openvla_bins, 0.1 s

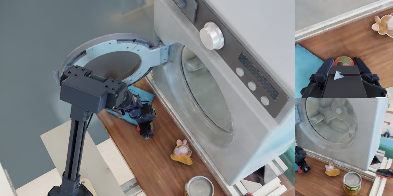R -3 76 996, 27 43 86, 20 85 -48, 39. Camera 936, 0 -48 -88

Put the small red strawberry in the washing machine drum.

128 128 128 128 128 127 174
